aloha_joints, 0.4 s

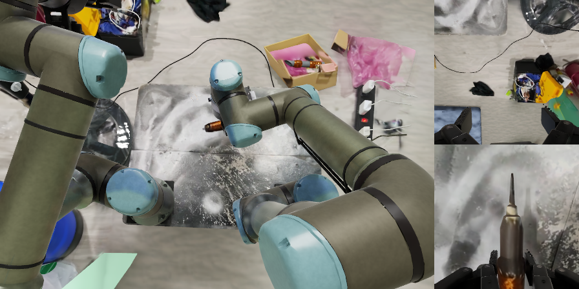R joints 110 -101 143 -133 -90 -85, 249 1 61, 1 0 -100, -97 -26 -1, 36. L joints 72 -128 111 -104 -81 -15, 372 293 437, 51 0 -86, -1 100 0, 88. Camera -114 -3 981, 30 3 -95, 3 -100 -2
[1.258, -2.226, 1.943, -1.807, -1.418, -0.266, 1.00, 1.914, -1.760, 2.495, -2.322, -1.573, -1.475, 0.41]

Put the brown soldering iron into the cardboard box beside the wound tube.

[1.258, -2.226, 1.943, -1.807, -1.418, -0.266, 1.00, 1.729, -1.439, 2.205, -2.354, -1.572, -1.594, 0.00]
